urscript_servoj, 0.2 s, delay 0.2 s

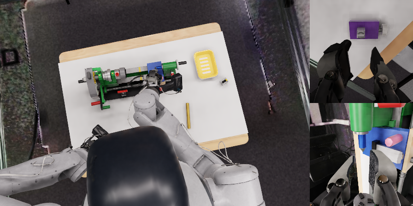R joints -76 -90 55 -95 36 40 -69, 456 -117 146, 67 -30 -67, -70 4 -72, 19. L joints 19 -28 33 -128 34 28 -38, 192 190 87, 17 -19 -97, -79 -62 -1, 24. Camera 155 -49 1361, 14 -3 -99, -20 -98 0
servoj([-1.3339, -1.5754, 0.9656, -1.6582, 0.6230, 0.7014, -1.2047]) # right
rq_move(215) # right
servoj([0.3297, -0.4867, 0.5765, -2.2310, 0.5955, 0.4813, -0.6554]) # left
rq_move(203) # left

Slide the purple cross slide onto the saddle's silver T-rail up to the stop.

servoj([-1.3381, -1.5794, 0.9651, -1.6687, 0.6224, 0.7064, -1.2105]) # right
rq_move(217) # right
servoj([0.3562, -0.5248, 0.5754, -2.1843, 0.5890, 0.4877, -0.6296]) # left
